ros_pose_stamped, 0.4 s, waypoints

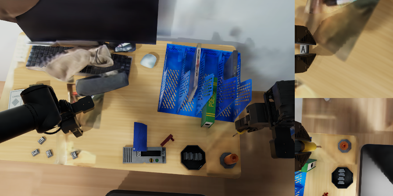R 363 -244 239, 0 0 -100, -7 100 0, 22. L 370 358 21, 0 0 -100, -88 -47 0, 19. Camera 148 61 1071, 34 2 -94, 6 -100 0
right_pose: {position: {x: 0.3633, y: -0.2437, z: 0.2391}, orientation: {x: 0.034, y: -0.999, z: 0.001, w: 0.000}}
right_gripper: {position: 0.0220}
left_pose: {position: {x: 0.3700, y: 0.3580, z: 0.0213}, orientation: {x: 0.857, y: -0.515, z: 0.001, w: 0.001}}
left_gripper: {position: 0.0190}

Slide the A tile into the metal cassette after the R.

right_pose: {position: {x: 0.3640, y: -0.2434, z: 0.2387}, orientation: {x: 0.032, y: -0.999, z: 0.000, w: 0.001}}
right_gripper: {position: 0.0000}
left_pose: {position: {x: 0.3702, y: 0.3579, z: 0.0659}, orientation: {x: 0.857, y: -0.515, z: 0.000, w: 0.000}}
left_gripper: {position: 0.0000}
